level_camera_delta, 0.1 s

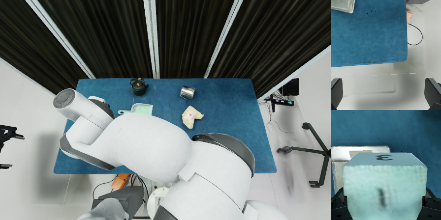R -302 717 206, -2 100 1, 96 2 -30, 60. L -517 531 69, 0 100 0, -8 0 -100, 85. Camera 845, 1 92 39, 100 -1 0

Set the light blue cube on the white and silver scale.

R464513491498497498460 L500500500500500500500
